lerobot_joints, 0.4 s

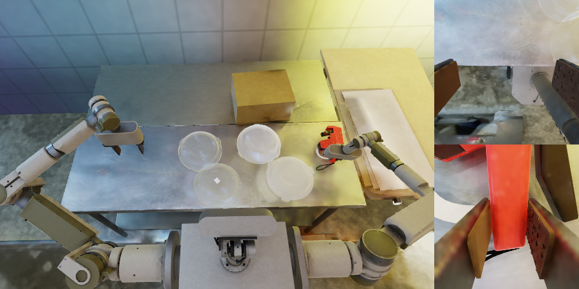R joints -21 27 -76 77 56 28, 548 -574 45, 25 -5 -97, -19 -98 0, 26. L joints -26 35 -108 -110 104 -56, 422 379 408, 3 -1 -100, 2 -100 1, 84. Camera -94 34 1317, 51 0 -86, -2 -100 -2
{"right_j1.pos": -21.2, "right_j2.pos": 27.1, "right_j3.pos": -75.7, "right_j4.pos": 77.2, "right_j5.pos": 55.8, "right_j6.pos": 28.4, "right_grip.pos": 31, "left_j1.pos": -25.5, "left_j2.pos": 34.8, "left_j3.pos": -107.8, "left_j4.pos": -109.9, "left_j5.pos": 103.7, "left_j6.pos": -56.4, "left_grip.pos": 100}

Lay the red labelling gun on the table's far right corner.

{"right_j1.pos": -19.7, "right_j2.pos": 33.9, "right_j3.pos": -65.0, "right_j4.pos": 80.1, "right_j5.pos": 54.9, "right_j6.pos": 23.1, "right_grip.pos": 0, "left_j1.pos": -25.5, "left_j2.pos": 34.7, "left_j3.pos": -108.1, "left_j4.pos": -109.9, "left_j5.pos": 103.5, "left_j6.pos": -56.7, "left_grip.pos": 100}
